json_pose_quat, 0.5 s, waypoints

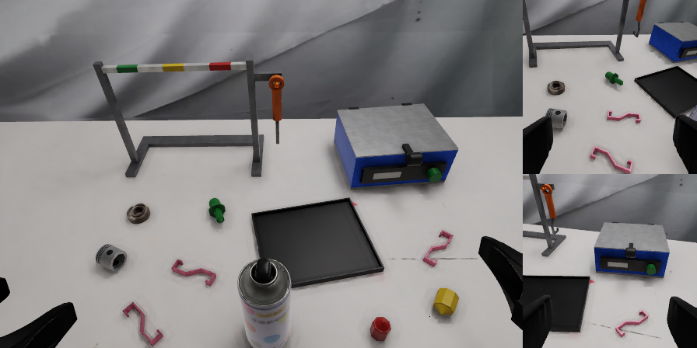R 212 -253 201, 92 21 -32, 21 -98 -3, 84. L 169 229 179, 86 -37 -35, -34 -93 13, 90. Camera 16 -12 480, 73 4 -68, 1 -100 -5
{"right": {"position": [0.212, -0.253, 0.201], "rotation": [0.074, -0.808, -0.079, -0.580], "gripper": 0.084}, "left": {"position": [0.169, 0.229, 0.179], "rotation": [0.153, 0.813, -0.108, 0.551], "gripper": 0.090}}

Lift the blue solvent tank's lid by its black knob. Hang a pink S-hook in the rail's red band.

{"right": {"position": [0.285, -0.253, 0.193], "rotation": [0.052, -0.891, -0.063, -0.446], "gripper": 0.063}, "left": {"position": [0.177, 0.214, 0.170], "rotation": [0.192, 0.888, -0.003, 0.418], "gripper": 0.077}}
